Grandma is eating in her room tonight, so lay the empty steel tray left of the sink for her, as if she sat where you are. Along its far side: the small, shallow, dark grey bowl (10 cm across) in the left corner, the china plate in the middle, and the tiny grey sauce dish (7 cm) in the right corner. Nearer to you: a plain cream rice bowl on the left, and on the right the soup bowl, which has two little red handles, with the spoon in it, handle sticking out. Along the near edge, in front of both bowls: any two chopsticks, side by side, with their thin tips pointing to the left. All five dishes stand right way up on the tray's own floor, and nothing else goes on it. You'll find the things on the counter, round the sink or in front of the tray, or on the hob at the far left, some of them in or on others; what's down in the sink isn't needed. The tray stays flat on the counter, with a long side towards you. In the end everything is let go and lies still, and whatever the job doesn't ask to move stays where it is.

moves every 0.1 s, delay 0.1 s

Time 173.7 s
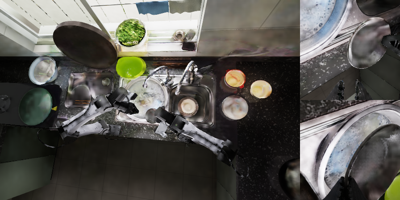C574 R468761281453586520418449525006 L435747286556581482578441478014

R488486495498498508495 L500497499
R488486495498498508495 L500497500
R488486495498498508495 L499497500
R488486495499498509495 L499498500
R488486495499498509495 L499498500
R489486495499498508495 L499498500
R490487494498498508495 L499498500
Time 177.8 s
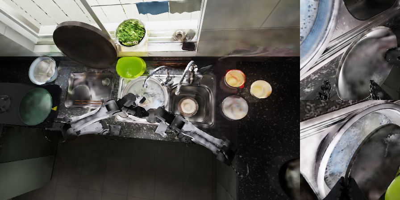C574 R467761281453586520417449525006 L447761284565574482570433474042

R498497498 L501507503502499503500
R498497498 L501507504501499503500
R498497498 L501507504501499503500
R498497499 L501507504501499503500
R499497499 L501507504501499503500
R499497499 L501507504502499503500
R499497499 L501506503502499502500
R499497499 L501502503
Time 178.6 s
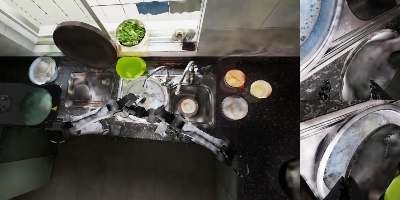C574 R467761281453586520418449524006 L447762284563575482571434475042

R499497499 L501501502
R499498499 L501501501
R499498499 L501501501
R499498499 L501501501
R499498499 L501501501
R499498499 L501501501
R499498499
hold
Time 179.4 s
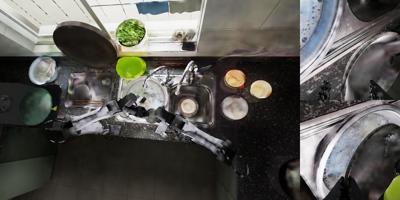C574 R467761281452585520418448524006 L447763285563576483571435474042

hold
hold
hold
hold
L500501500499500500460
L500501500500500500460
